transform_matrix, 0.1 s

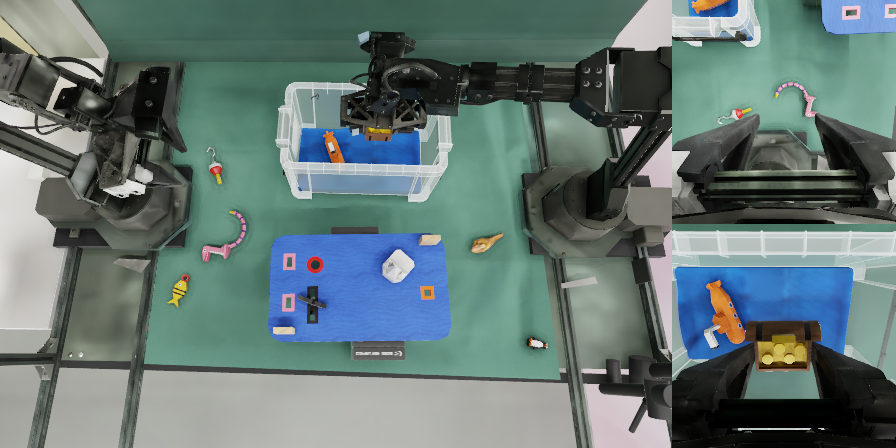R 121 -40 151, 20 2 -98, -1 -100 -2, 50. L -34 274 312, 0 -43 -91, -100 -1 0, 52. Camera -302 24 873, 30 2 -95, 2 -100 -1
right matrix: 0.979 -0.010 0.203 0.121 -0.015 -1.000 0.021 -0.040 0.202 -0.024 -0.979 0.151; gripper: 0.050
left matrix: 0.010 -1.000 0.000 -0.034 -0.905 -0.010 -0.425 0.274 0.425 0.004 -0.905 0.312; gripper: 0.052

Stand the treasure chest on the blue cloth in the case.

right matrix: 0.980 -0.010 0.201 0.120 -0.009 -1.000 -0.005 -0.041 0.201 0.003 -0.980 0.102; gripper: 0.007
left matrix: 0.011 -1.000 0.001 -0.034 -0.905 -0.010 -0.425 0.274 0.425 0.004 -0.905 0.312
